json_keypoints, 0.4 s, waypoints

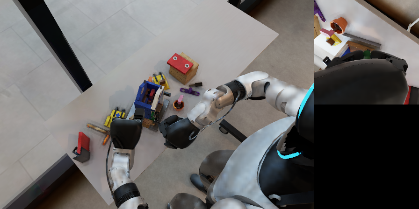R 244 12 79, 61 -18 -78, -30 85 -43, 12, tips -19 80 126, -19 97 122, -51 43 53. L 324 73 108, 23 -59 -78, 27 -73 63, 10, tips 19 74 123, 13 86 122, 47 33 51. Camera 134 191 719, 28 -30 -91, -73 -68 0
{"right": {"points": [171.6, 33.5, 171.7, 249.1, -1.8, 85.6, 239.4, 25.3, 71.7], "thumb": [-19.4, 79.7, 126.3], "index": [-19.3, 97.2, 121.5], "middle": [-50.6, 42.7, 53.3]}, "left": {"points": [296.8, 143.8, 201.0, 328.4, 62.4, 117.3, 320.5, 84.2, 98.5], "thumb": [18.7, 74.3, 123.0], "index": [13.3, 85.6, 121.9], "middle": [47.2, 33.2, 50.8]}}

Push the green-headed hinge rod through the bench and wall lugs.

{"right": {"points": [186.4, 37.8, 173.9, 261.0, 7.5, 84.3, 255.2, 24.6, 75.9], "thumb": [-19.4, 79.6, 126.3], "index": [-19.4, 97.5, 121.6]}, "left": {"points": [296.7, 144.0, 200.8, 327.1, 66.0, 114.3, 321.8, 80.5, 101.6], "thumb": [18.8, 74.2, 123.0], "index": [13.5, 86.0, 122.1]}}
